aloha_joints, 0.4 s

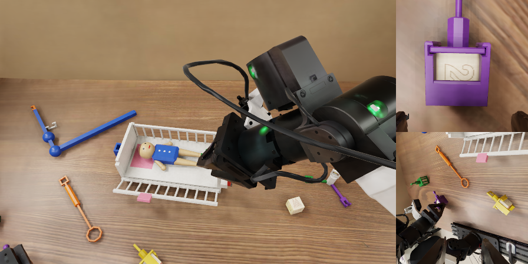R joints 35 82 94 -68 -26 55, 236 2 318, 17 65 -74, -15 -73 -67, 26. L joints 62 63 30 -43 5 19, 107 416 52, 21 16 -96, 67 -74 2, 71. Camera 7 -5 703, 60 6 -80, 5 -100 -4
[1.085, 1.104, 0.519, -0.751, 0.096, 0.334, 0.78, 0.612, 1.427, 1.635, -1.181, -0.448, 0.963, 0.29]

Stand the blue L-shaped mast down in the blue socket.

[1.082, 1.092, 0.564, -0.774, 0.097, 0.340, 0.79, 0.612, 1.427, 1.635, -1.181, -0.448, 0.963, 0.28]
